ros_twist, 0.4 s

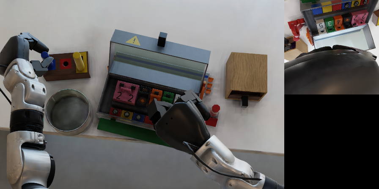R 289 -33 171, 58 6 -81, 25 94 24, 0, tips -28 81 130, -25 84 122, -56 38 53. L 415 255 87, 35 -63 -69, 83 55 -7, 15, tips 28 72 126, 28 93 123, 58 42 50. Camera 44 21 1020, 30 2 -95, 5 -100 0

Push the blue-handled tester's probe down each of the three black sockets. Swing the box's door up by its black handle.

right_twist: {linear: {x: 0.000, y: 0.000, z: 0.000}, angular: {x: 0.00, y: 0.00, z: 0.00}}
right_gripper: {position: 0.000}
right_thumb: {thumb_x: 0.000, thumb_y: 0.000, thumb_z: 0.000}
right_index: {index_x: 0.000, index_y: 0.000, index_z: 0.000}
right_middle: {middle_x: 0.000, middle_y: 0.000, middle_z: 0.000}
left_twist: {linear: {x: 0.000, y: 0.001, z: 0.001}, angular: {x: 0.01, y: 0.00, z: 0.00}}
left_gripper: {position: 0.037}
left_thumb: {thumb_x: 0.000, thumb_y: 0.000, thumb_z: 0.000}
left_index: {index_x: 0.000, index_y: 0.000, index_z: 0.000}
left_middle: {middle_x: 0.000, middle_y: 0.000, middle_z: 0.000}
